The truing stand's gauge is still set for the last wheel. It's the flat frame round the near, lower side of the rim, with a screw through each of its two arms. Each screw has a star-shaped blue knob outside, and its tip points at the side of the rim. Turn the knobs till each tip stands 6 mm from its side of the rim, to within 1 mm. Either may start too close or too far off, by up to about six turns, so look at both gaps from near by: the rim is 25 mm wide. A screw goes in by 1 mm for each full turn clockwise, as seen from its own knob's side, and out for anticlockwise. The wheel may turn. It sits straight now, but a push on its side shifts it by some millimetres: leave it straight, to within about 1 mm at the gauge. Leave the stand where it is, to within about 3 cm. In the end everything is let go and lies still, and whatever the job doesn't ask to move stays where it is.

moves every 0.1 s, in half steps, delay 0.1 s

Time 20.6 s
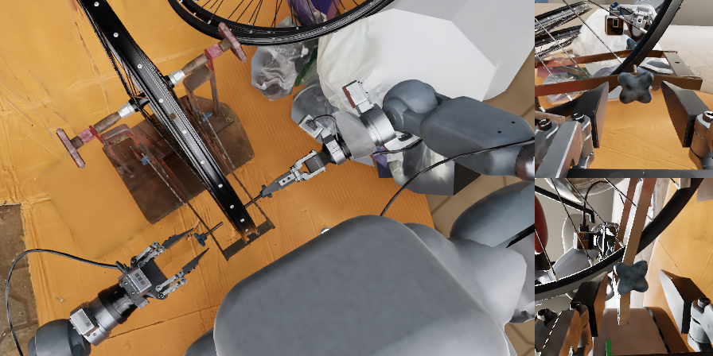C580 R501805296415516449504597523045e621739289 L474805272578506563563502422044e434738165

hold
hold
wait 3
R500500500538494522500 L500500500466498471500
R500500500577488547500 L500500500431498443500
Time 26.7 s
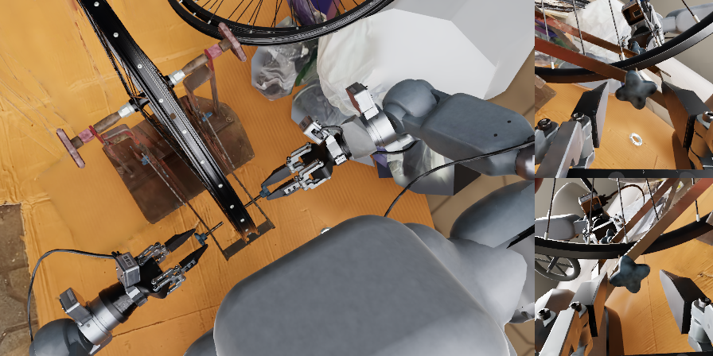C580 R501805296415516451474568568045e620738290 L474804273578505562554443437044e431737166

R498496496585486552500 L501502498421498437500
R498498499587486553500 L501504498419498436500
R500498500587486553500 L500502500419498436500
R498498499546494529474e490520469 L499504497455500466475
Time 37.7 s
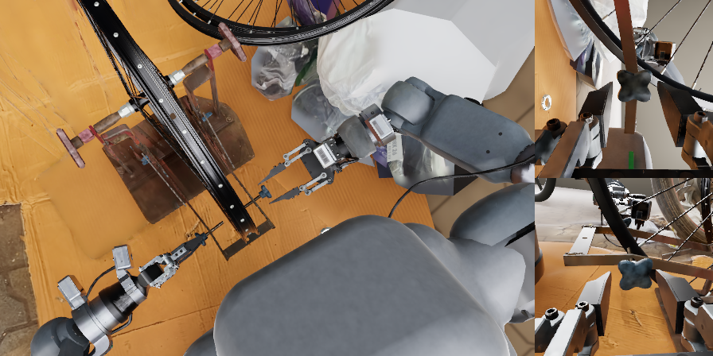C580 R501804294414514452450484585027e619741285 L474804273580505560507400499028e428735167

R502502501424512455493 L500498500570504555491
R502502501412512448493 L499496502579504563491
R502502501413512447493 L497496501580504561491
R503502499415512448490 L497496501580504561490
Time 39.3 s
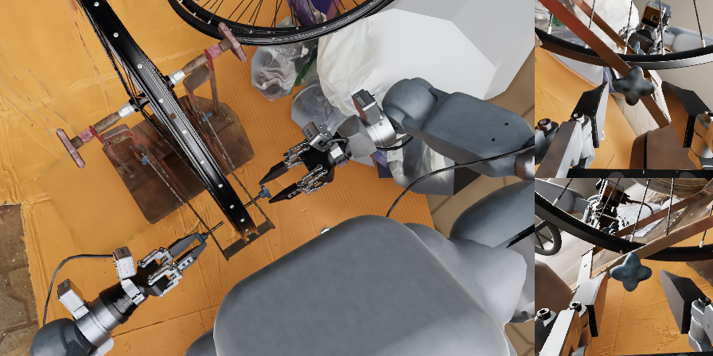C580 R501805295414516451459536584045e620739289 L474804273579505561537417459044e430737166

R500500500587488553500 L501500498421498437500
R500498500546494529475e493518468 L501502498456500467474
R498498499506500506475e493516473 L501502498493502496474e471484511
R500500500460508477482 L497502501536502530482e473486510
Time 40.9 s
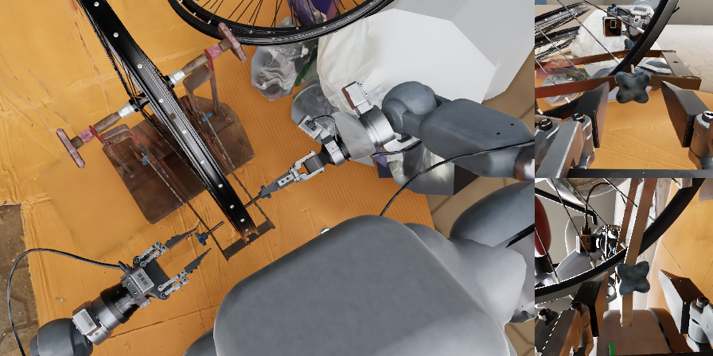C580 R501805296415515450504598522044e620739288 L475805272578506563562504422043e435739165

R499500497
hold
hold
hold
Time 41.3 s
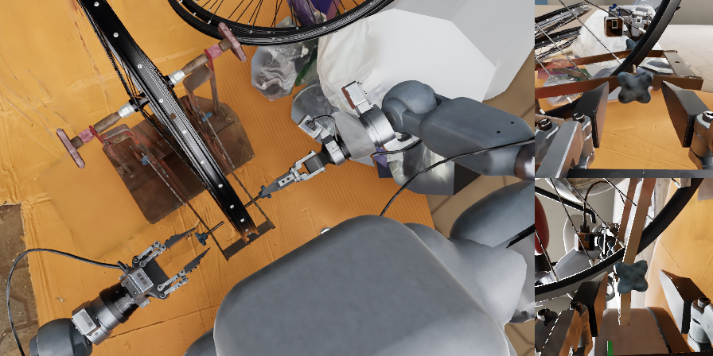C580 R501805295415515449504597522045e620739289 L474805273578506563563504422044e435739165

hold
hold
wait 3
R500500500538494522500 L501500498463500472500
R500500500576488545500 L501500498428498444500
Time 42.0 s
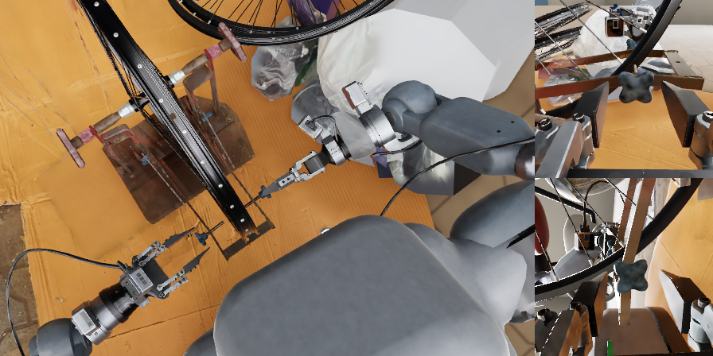C580 R501805295415516449501596528045e620738289 L474805273577506563563497423044e434739165

R501498498588486552500 L501500498421498437500
R501500498588486552500 L504500498419498436500
R500498500587486553500 L504500498419498436500
R498498499587486553500 L501498498420498435500
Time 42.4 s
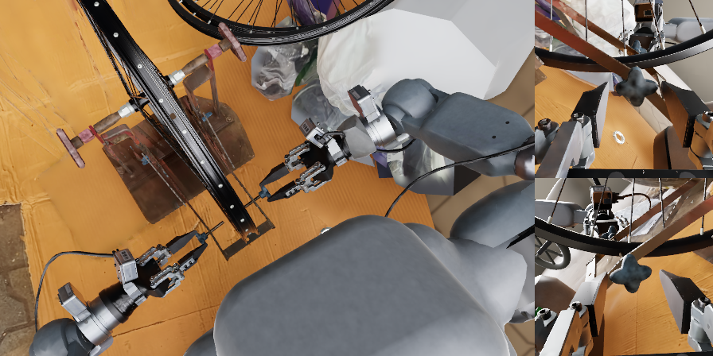C580 R501805295414516451465553577045e620739289 L474804273579506562547429447044e431737166

R500500500588488552500 L503500499419498436500
R500500500587488553500 L501504498419498436500
R499498497546492529475e490520469 L501500498457500466475
R500500500506500506475e493516473 L501502498493502496475e475486511
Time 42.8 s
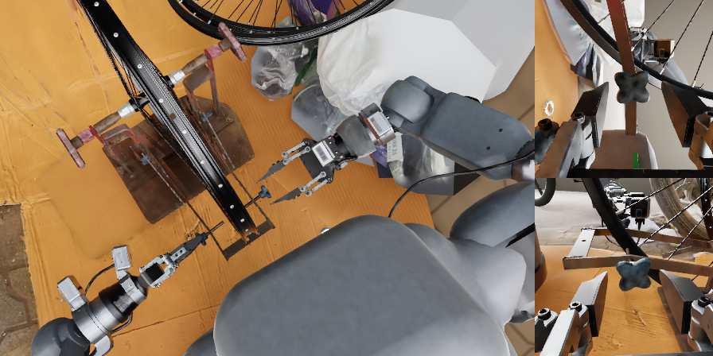C580 R501804294414514451449486585042e619740287 L474803273579504561507400496040e428736167

R501502503459508476482 L500502500536502530482e476486509
R502504501423512453493 L501498498568504554491
R502504501415512448493 L500496500579504563491
R502504501415514448493 L500496500579504563491
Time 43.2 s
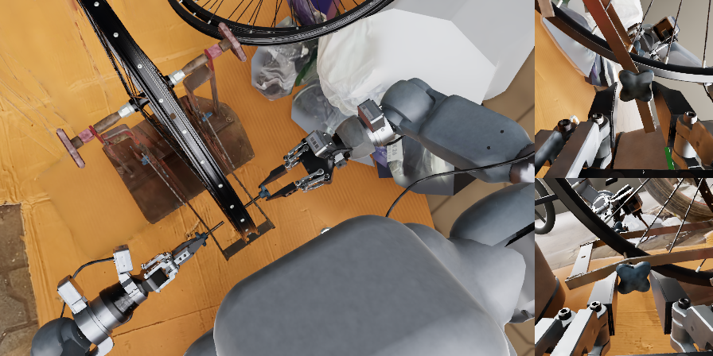C580 R501804295414514451456526586027e619741286 L474804273579505561532411466028e426735168

R503504499413514447490 L500496500579504563490
R503504499415512448490 L500496500579504563490
R503502499414512449504 L500496500580504561490
R503502499414512449500 L500496500580504561490
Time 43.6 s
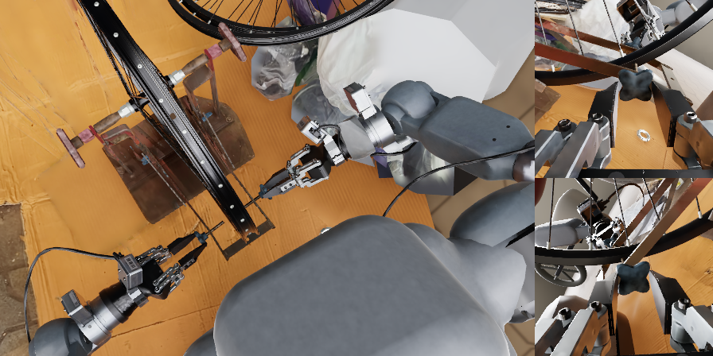C580 R500805295415515450490589544027e620740287 L474805273578506562562478425028e430736166

R503502499448508470519 L500496500546502536517e537520489
R503502499484502491519 L500496500513500510517e537518489
R503502499534494520515e505486524 L499496502468496472514
R501502498576488545505e503488523 L498498503431496443500
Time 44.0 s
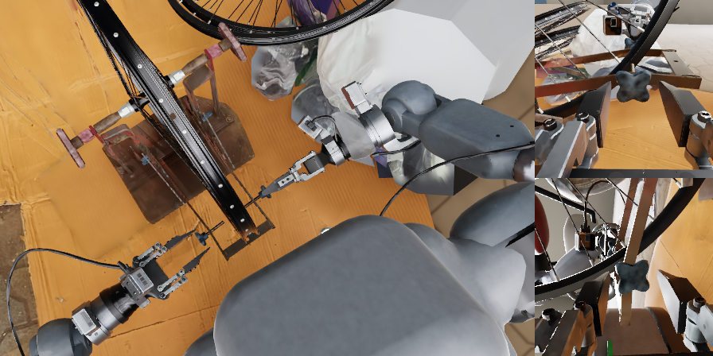C580 R500805295415515450501596528043e620740287 L474805273578506563563497422041e434739165

R504502498589486550500 L502502497419500436500
R502500497588486552500 L501502498419498436500
R499498497587486553500 L502502497419498436500
R498498499585486552500 L504500498419500436500
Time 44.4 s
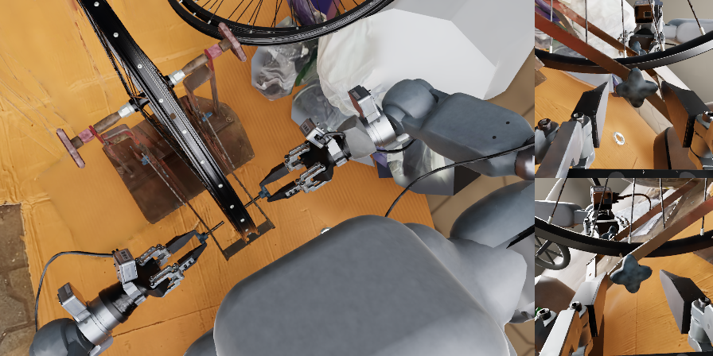C580 R501805295414516451465553577045e620739289 L474804273578505562547429447044e431737166

R500502500586488551500 L501500498419498436500
R502502501588488552500 L500500500419498436500
R501498498547492530475e490518469 L504502498455500466475
R498496499506500506475e490516473 L503502499493502496475e473486510
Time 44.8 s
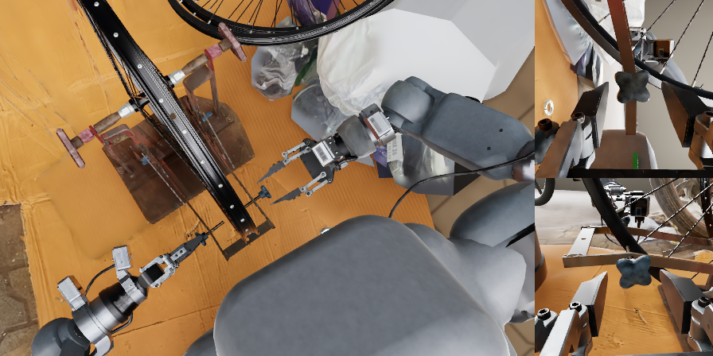C580 R501805294414514451450486585042e620740287 L474803273579504561507400497040e429736167

R499502502460508477482 L500500500537502531482e476486509
R502504501425512454493 L501496498570504555492
R502504501413512447493 L500496500579504563492
R502504501413512447493 L500496500579504563492
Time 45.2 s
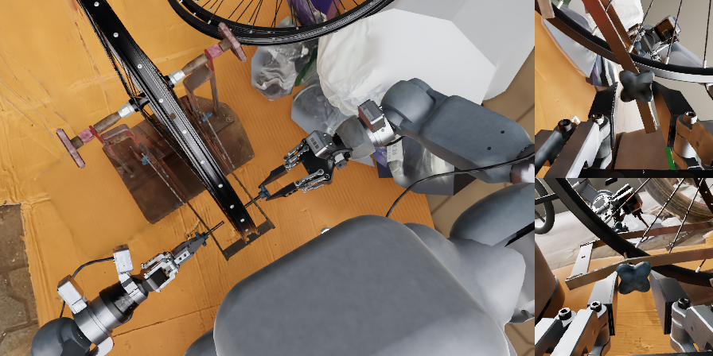C580 R501804295414514451456526586027e619741286 L474804273579506561532412466027e426735168

R502504501415512448504 L500496500579504563490
R503504499414514449500 L500496500578504560490
R503504499414514449500 L500496500578504560490
R503504499413512447500 L500498500579504563490
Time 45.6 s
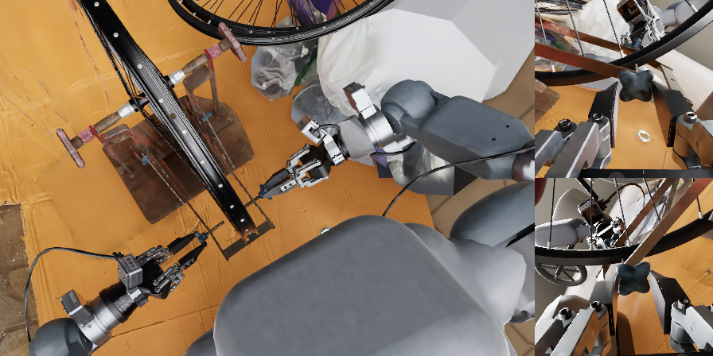C580 R500805295415515450485585551027e620740287 L474805273578506562561469427027e429736167

R503504499449506468520 L500498500546502536518
R504502498484502491519 L500498500515500511518e534518490
R503500499497502498515e505488519 L500498500503500502514e530516492
Re505488519 L498498503
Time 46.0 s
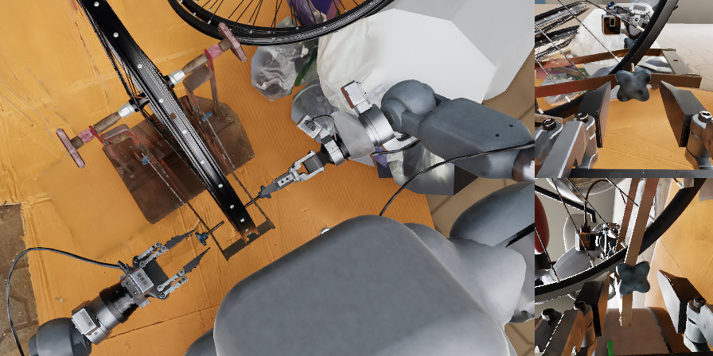C580 R500805295415515449504597522043e620740287 L475805272578506562562504422042e433738166

R502504497
hold
hold
hold
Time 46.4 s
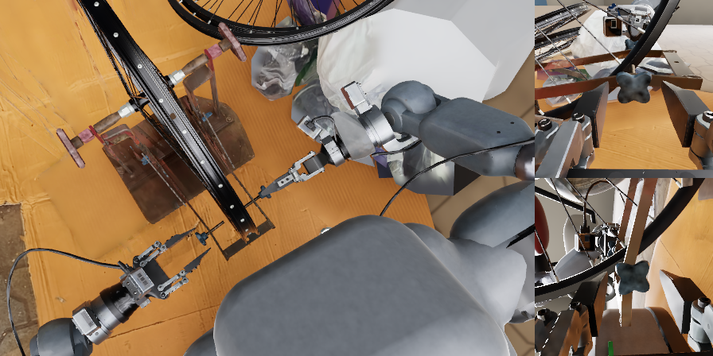C580 R500805295415515449504597522045e620739289 L475805273578506563562505422044e435739165

hold
hold
hold
hold
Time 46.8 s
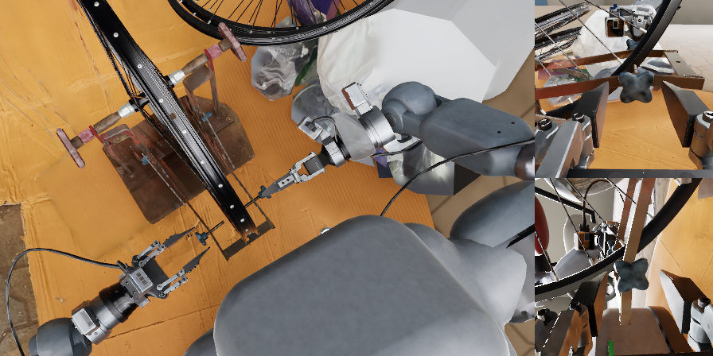C580 R501805295415516449505597522045e621738289 L474805273578506563563505422044e434739165

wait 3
R500500500540494523500 L501500498463498472500
R500500500578488546500 L501500498428498444500
R500496500587486553500 L502498497420500435500
R500498500587486553500 L502498501422498436500
R498498499588486552500 L501502498419498436500
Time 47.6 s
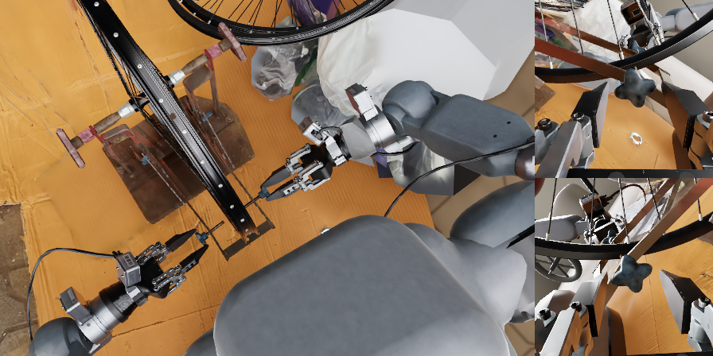C580 R501805295414515451469562573045e620739289 L474804273579505562550437441044e431737166

R498498499588486552500 L501500498419498436500
R498496499587486553500 L500500500418498438500
R497496498589486554500 L501500498419498436500
R498498499547494530475e493518468 L503498499457500466475
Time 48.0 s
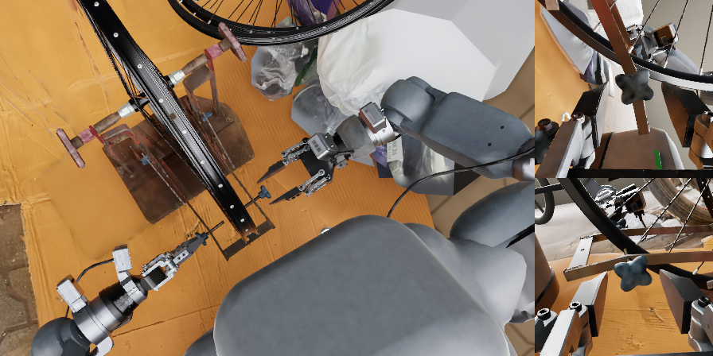C580 R501805295414515451450498587045e620740288 L474803273579504561515402487044e429736167

R498496499506500506475e493516473 L501502498493500496475e475486511
R500500500459508476482 L499502502536502530482e477486507
R502500501424512455493 L500498500570504555491
R503502499414512449493 L499496502581504564491
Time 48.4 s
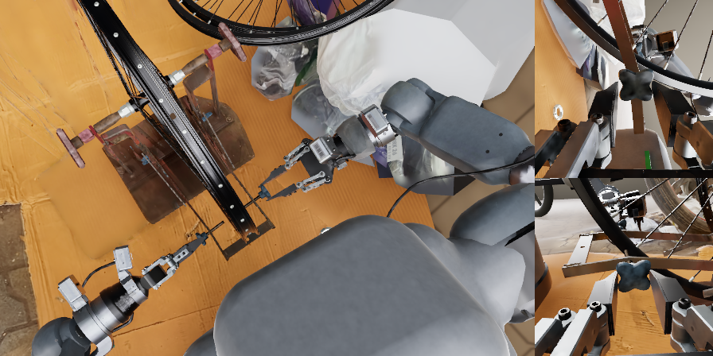C580 R501804294413514452452508588028e619742285 L475804273580505560521404480028e426735168

R500502500415512448493 L497496501579502563491
R500502500413512447490 L499496502580504561490
R502502501413512447490 L499494502582504562490
R502502501414512449490 L497494501581504564490
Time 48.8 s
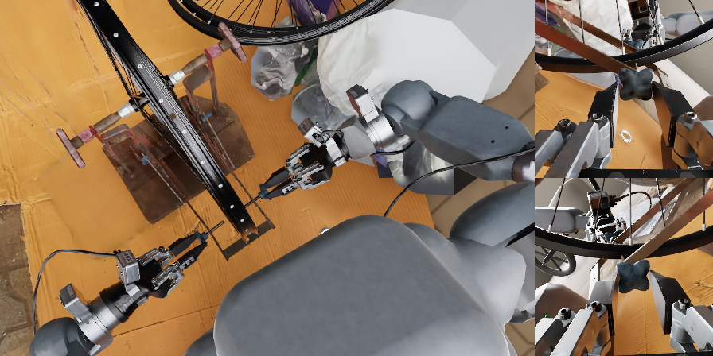C580 R501805295415515450477574563027e620740287 L475805273579506561556451433028e428736167

R502502501414512449504 L497494501579502563490
R500502500449508468519 L500494500547502535517
R500502500485502489519 L500494500516500509517e535518492
R501498498536494521515e506484525 L499498502469498475514e519510495
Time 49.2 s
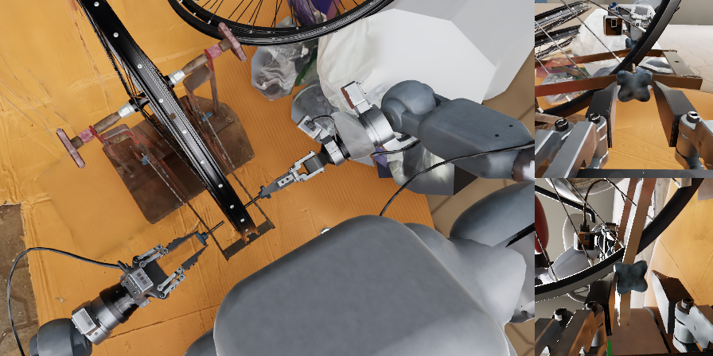C580 R501806295415516449505597523036e620740287 L475805272578506562562504422035e431737166

R501496498575488546505e506486522 L496498502430494445500
R503500495588484552500 L498498499419498436500
R498498496587486553500 L503498499420498435500
R498498499587486553500 L503498499420498435500
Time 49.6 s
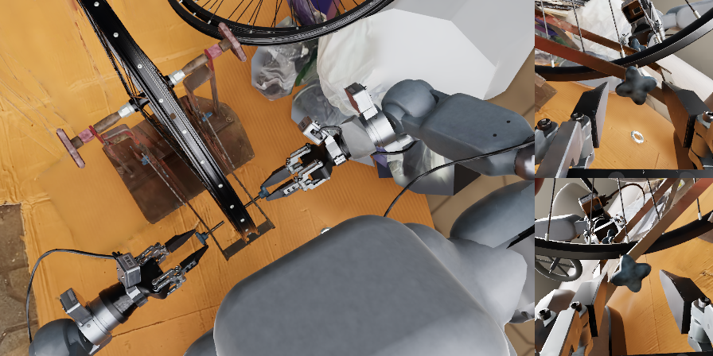C580 R501805295415516450474569567045e620739290 L474804273578506562554445437044e432737166

R501498498587486553500 L502500497419498436500
R499498497587488553500 L501500498421498437500
R498500499587488553500 L503500499421498437500
R498498499547494530475 L502502501456500465474
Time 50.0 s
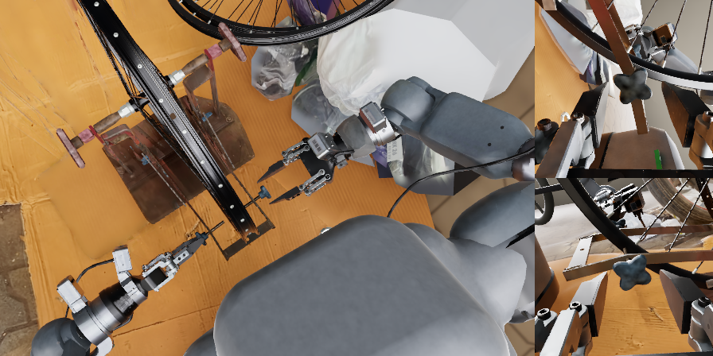C580 R501805295414515451451499587045e619740288 L474803273579504561515402487044e429736167

R497496501509500505475e495514474 L498502499493502496474e472486512
R501500498460506477482e497508485 L497500501536502530482e476486509
R498498499424512455494 L500498500570504555492
R499498497414512449493 L497496501579504563492
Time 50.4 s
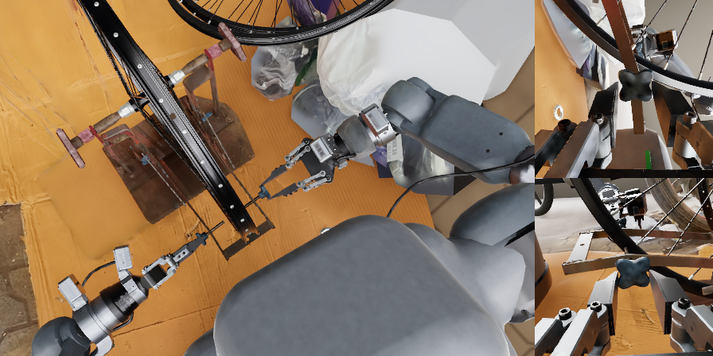C580 R501805295414515452452508588027e619741285 L475804273580505560521404480027e426735168

R498498499414512449493 L497496501580502561492
R498498499412514448504 L497496501582502562490
R498500499414512449500 L497496501580504561490
R497500501414512449500 L497496501579504563490
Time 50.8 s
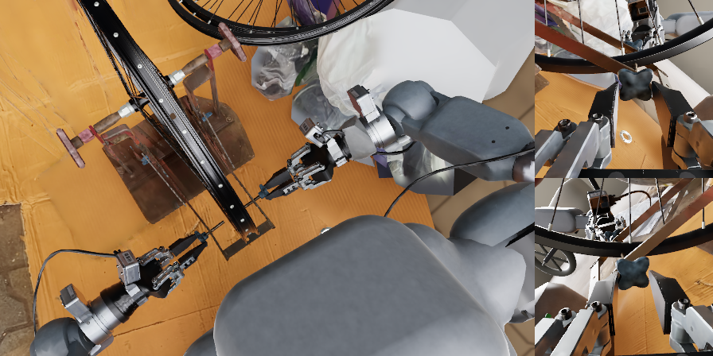C580 R501805295415515450477574563027e620740287 L475805273579506561556451433027e429736167

R497500501415514448500 L497496501579502563490
R497500501451508469520 L500494500546500536518
R497500501488502493520 L500494500514500508518e533516491
R497498501498500499515e503488523 L499496502503500502514e528516496
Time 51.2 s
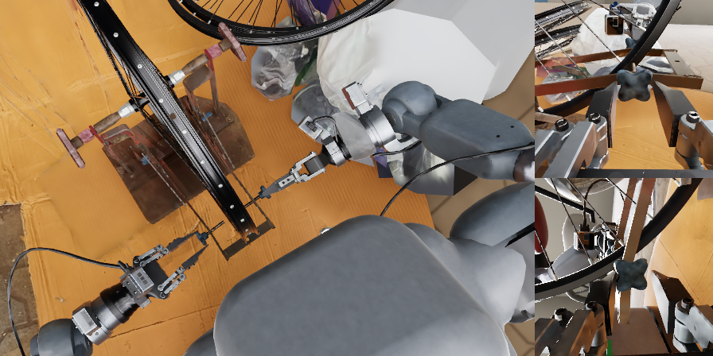C580 R501805295415516449504597523036e620740287 L475805272578506562562503422035e432737166

Re503488523 L495498504
L495498501
R499498495
hold
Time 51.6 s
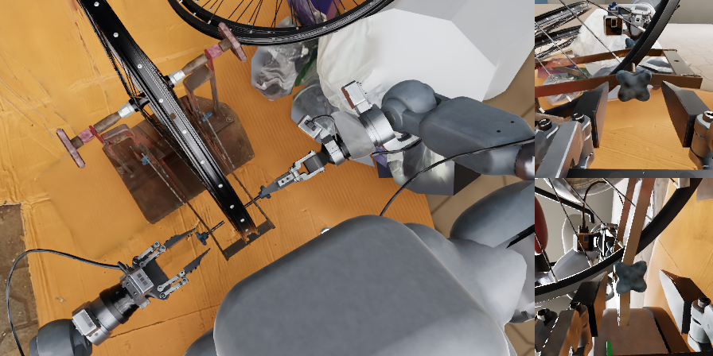C580 R501805295415516449505597522045e620739289 L474805272577506563563504422044e435739165

hold
hold
hold
hold
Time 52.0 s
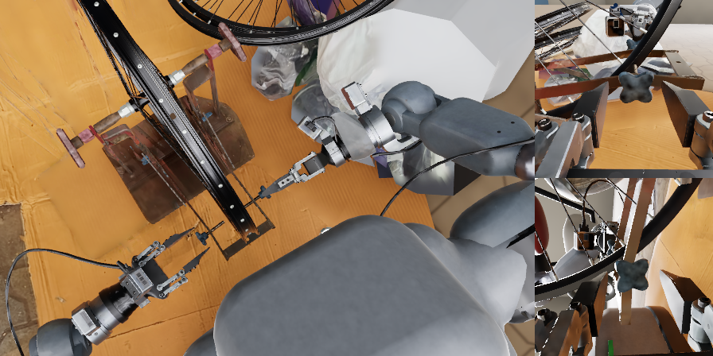C580 R501805295415516449505597522045e621738289 L474805273577506563563505422044e435739165

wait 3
R500500500538494522500 L503500499466500471500
R500500500576488545500 L502500501429498442500
R501498498587486553500 L499504497419498436500
R500500500587486553500 L500504496419498436500
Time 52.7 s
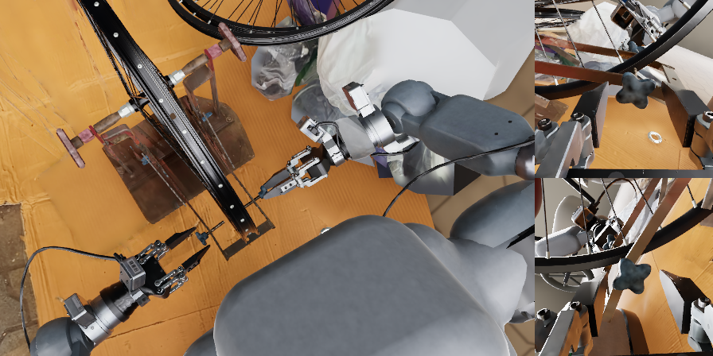C580 R501805295415516450483582555045e620738290 L475804273578505562559462429044e433738166

R499502502587486553500 L500504496417498435500
R502502501588488552500 L499504497419498436500
R502502501588488552500 L498504499418498438500
R501498498587486553500 L499504497418498438500
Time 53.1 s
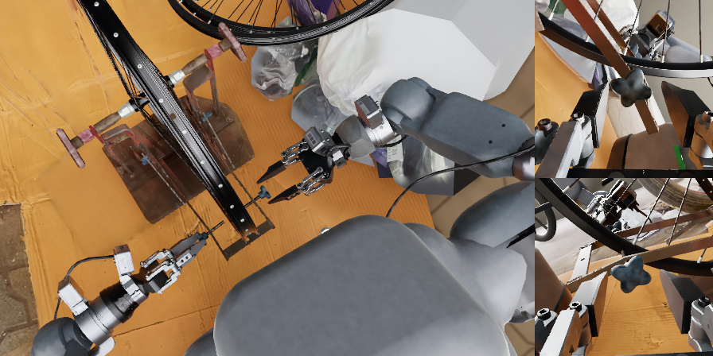C580 R501805295414515451454518587045e620740288 L475803273579504561527408472044e429736167

R497496501547494530475e490520469 L499502497456500465474
R499500502507500504475e493516473 L501502498492502493474e475488511
R501502498459508476482 L499502502536502530482e478488510
R500502500424512455493 L500498500569504557491
